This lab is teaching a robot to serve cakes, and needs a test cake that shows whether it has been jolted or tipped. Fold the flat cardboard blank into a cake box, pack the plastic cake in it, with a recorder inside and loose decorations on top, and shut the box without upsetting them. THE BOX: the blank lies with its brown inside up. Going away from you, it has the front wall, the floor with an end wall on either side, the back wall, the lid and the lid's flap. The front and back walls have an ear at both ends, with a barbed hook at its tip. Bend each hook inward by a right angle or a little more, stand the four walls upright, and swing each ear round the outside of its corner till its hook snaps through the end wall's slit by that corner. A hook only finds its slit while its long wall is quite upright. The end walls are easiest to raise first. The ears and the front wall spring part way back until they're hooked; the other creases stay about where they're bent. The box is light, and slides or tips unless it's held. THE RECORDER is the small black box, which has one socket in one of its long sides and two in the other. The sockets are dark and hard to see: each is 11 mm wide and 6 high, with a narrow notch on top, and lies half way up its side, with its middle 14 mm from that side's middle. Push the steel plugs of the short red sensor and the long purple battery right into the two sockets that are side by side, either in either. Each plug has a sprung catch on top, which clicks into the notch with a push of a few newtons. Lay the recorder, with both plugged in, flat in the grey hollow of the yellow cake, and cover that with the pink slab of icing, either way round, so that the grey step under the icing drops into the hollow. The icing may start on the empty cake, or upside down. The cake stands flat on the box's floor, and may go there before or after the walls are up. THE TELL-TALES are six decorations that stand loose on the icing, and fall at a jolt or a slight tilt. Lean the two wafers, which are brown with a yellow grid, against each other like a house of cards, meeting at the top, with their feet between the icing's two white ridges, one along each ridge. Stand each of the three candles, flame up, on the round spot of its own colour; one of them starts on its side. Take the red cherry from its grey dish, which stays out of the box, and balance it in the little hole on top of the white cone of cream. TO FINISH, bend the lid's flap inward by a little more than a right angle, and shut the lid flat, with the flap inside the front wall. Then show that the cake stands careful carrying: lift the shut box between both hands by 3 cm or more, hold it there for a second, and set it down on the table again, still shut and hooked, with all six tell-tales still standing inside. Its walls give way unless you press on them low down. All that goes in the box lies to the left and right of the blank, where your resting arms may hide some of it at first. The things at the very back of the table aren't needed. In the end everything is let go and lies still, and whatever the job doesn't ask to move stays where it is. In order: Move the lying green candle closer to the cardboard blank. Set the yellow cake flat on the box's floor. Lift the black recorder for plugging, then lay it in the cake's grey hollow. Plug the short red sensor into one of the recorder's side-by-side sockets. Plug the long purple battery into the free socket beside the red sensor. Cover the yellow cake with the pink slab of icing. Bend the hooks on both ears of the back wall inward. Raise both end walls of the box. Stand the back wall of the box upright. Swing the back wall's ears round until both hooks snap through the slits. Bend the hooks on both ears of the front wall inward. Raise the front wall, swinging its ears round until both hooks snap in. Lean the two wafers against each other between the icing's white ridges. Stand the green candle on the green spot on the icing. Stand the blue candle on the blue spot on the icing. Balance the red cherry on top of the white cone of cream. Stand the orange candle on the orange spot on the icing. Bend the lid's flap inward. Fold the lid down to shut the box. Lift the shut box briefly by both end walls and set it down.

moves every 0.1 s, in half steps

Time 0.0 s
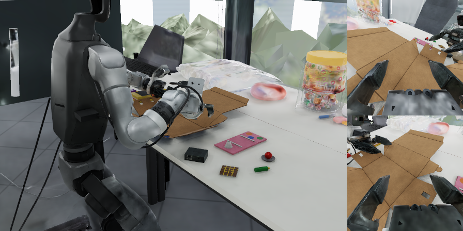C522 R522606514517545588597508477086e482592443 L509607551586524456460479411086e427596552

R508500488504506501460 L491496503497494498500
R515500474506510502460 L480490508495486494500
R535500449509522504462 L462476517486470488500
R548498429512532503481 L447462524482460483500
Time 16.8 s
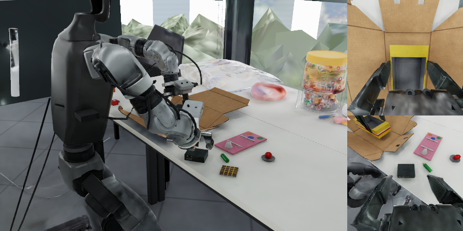C522 R519609462526561575594500467074e478546424 L508614523519594471417499444070e464560556

L503514495502500501490
L505516493
L503514495
L500514500503498499490
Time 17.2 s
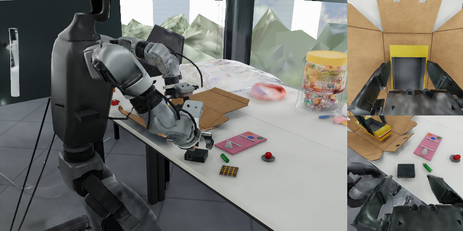C522 R519609462526561575594500467074e478546424 L508617522519594471418499443070e464562555

L500516500
L498518499
L499512497
L501506498
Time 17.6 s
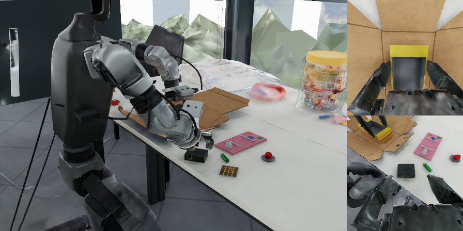C522 R519609462526561575594500467074e478546424 L508619522519594472418500443070e464563554

hold
L498502499502502501516
L498502499502502501516
L498502499500502500512
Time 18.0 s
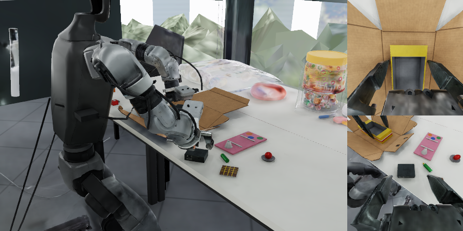C522 R519609462526561575594500467074e478546424 L508619522519594472418500443083e464563554

hold
hold
hold
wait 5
L499486502
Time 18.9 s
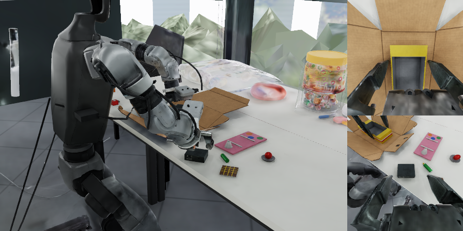C522 R519609462526561575594500467074e478546424 L508619522519594472418500443084e464563555

L498470503
L500448522499492497500
L500434536498484496500
L495446579496462488460
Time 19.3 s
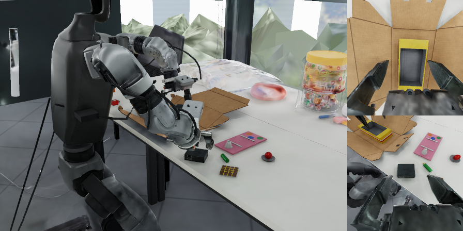C522 R519609462526561575594500467074e478546424 L509611529524594475422503437078e461560559

L492462611494442481460
L473474629492428473469
L462474624493424468488
L437472614495420465500
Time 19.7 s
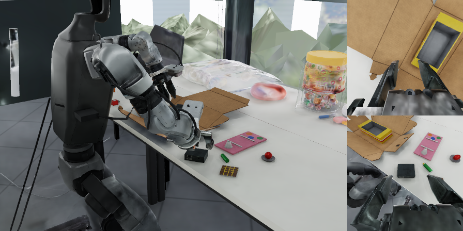C522 R519609462526561575594500467074e478546424 L501610554545589490460510409041e442565570

L423468602494420462500
L403468586494422462500
L396466574498424460500
L390468555498430460500
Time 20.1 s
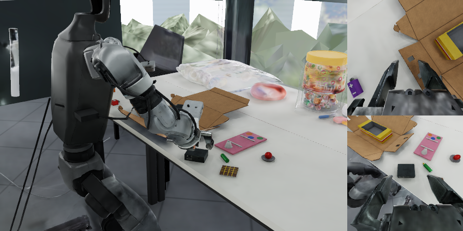C522 R519609462526561575594500467074e478546424 L479611570557581515512511401041e413573568

L386466546501432460500
L386464539503438461500e346484402
L386462539507440461500e366490373
L399468535513452467500
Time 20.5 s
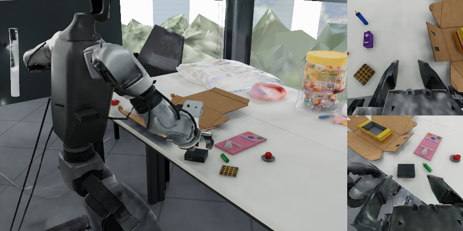C522 R519609462526561575594500467074e478546424 L454611574559572537552501415041e386571551

L409478527514462476500
L449498518511480488500
L479516513507492497500
L498518503
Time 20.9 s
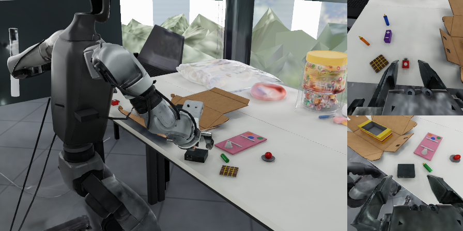C522 R519609462526561575594500467074e478546424 L447610579560563549563501422041e379572537

L491518496
L491510492
L491508492
L493508493
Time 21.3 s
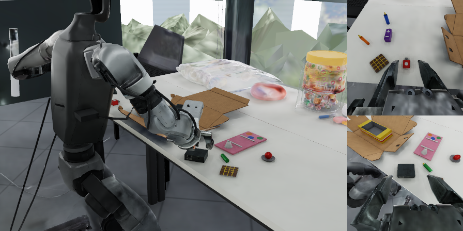C522 R519609462526561575594500467074e478546424 L446611579559564549563502422041e380573537

L493508493
L495506494
L496504495
L499502497
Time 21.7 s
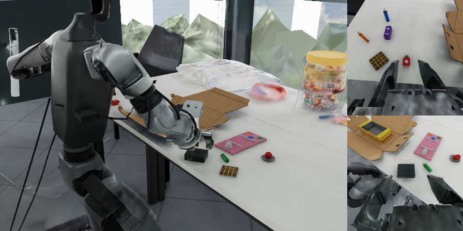C522 R519609462526561575594500467074e478546424 L446611578559565549563501422041e379572537

hold
hold
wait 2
R500508510 L501508503
R502516518 L501518506
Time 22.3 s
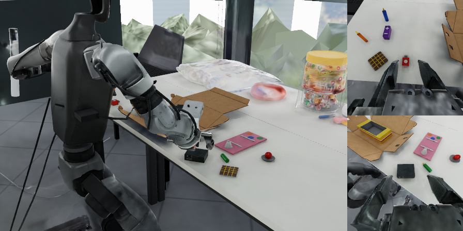C522 R519610463527561575594499467074e479547424 L446612578559565548563501422041e379573537

R501528530 L500528510
R500534532 L499530509500500500500
R496534527 L499528509
R489528509495502507500 L498518506
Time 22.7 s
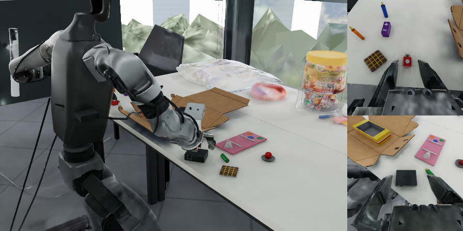C522 R521614469527560575594499467074e482550425 L446617579559565548563501422041e381575537

R488526507495502507500 L499514504
R494522508 L501514503
R498520513 L502514504
R494520505 L502510504
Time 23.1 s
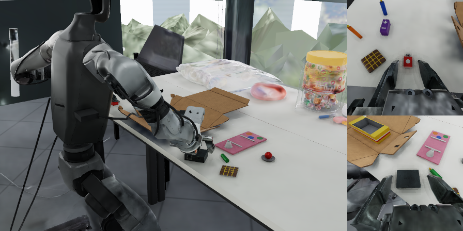C522 R521617471527560575594500466074e483553425 L447619580559565548563501422041e381576537

R495518504 L501510503e502496508
R497516505 L502510504e502496508
R499516504 L502510504
R499516502 L501510503
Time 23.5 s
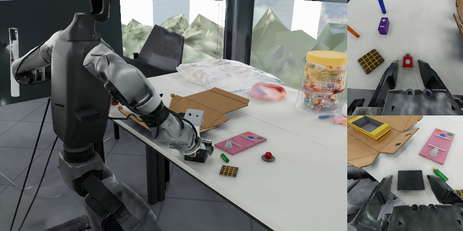C522 R520619473527560575594501466074e482556425 L447620580559565548563500422041e382577538

R499514502 L501508503
R498508499 L501506503
R498504499
hold
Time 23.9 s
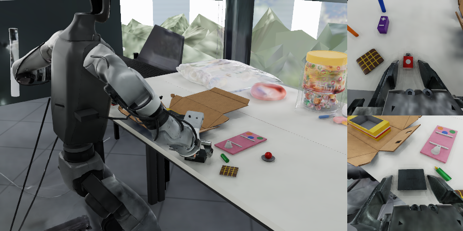C522 R520620473526561575594501466074e482557425 L447621580559565548563501422041e382577538

hold
R501500498498498499465 L499500502500500500467
R503500499498498499465 L499500502500500500467
R502500501498498499479 L499498502500500500481
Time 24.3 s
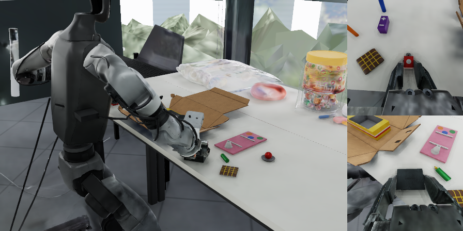C522 R520621473526561575594501466056e482557425 L447621580559565548563501422020e382577538

R500500500500500500485 L499498502500500500488
R500500500500500500485 L499498502500500500488
R500500500500500500485 L500500500500502500488
hold
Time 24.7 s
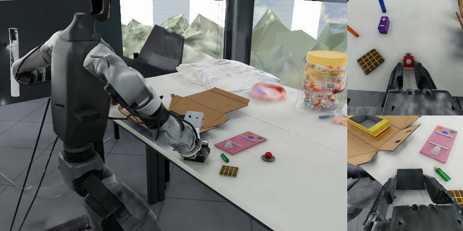C522 R520621473526561574594500467056e482557425 L447621581559565548562501422020e382577539

hold
hold
hold
R500486500 L500484500
R500472500 L500470500
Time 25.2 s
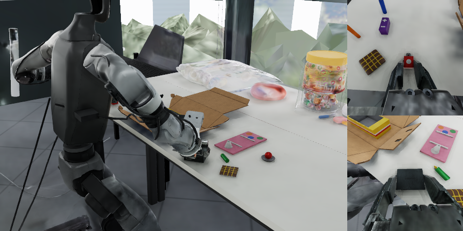C522 R520620471525564573595500467056e482555425 L447620581559565548562502422020e382576540

R487444515514492497490 L525456481500520500490
R480418537530484491490 L548450465498538499490
R459400567548468487490 L579454440498566499490
R445394591559454485490 L598462424496584499490
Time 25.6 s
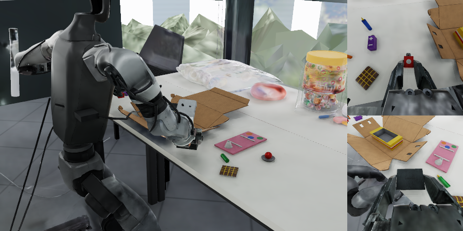C522 R514609477517551585598502479056e483550426 L457611575571564530537503407020e384571548

R439410611551442489490 L610472413496598499490
R430436617536434498490 L607484406493600503490
R442474625508434503490 L605496407495602507490
R453504625488436507490 L599508408498602511490
